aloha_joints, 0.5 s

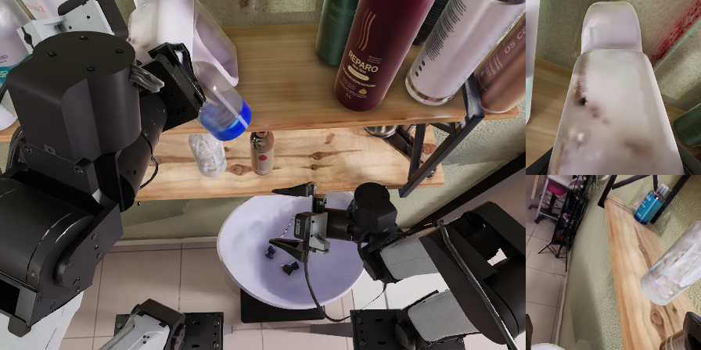R joints 26 95 10 65 -52 -46, 208 16 86, 19 96 -21, 87 -6 49, 97. L joints -24 65 99 -59 -18 -36, 284 159 449, 92 -7 -39, 12 -89 43, 55. Camera 12 50 783, 38 -1 -93, -2 -100 0
[-0.425, 1.127, 1.724, -1.026, -0.319, -0.632, 0.56, 0.447, 1.655, 0.181, 1.138, -0.902, -0.796, 0.99]

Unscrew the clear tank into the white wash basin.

[-0.460, 1.122, 1.820, -1.126, -0.229, -0.851, 0.15, 0.384, 1.450, 0.189, 1.216, -0.986, -0.472, 1.00]
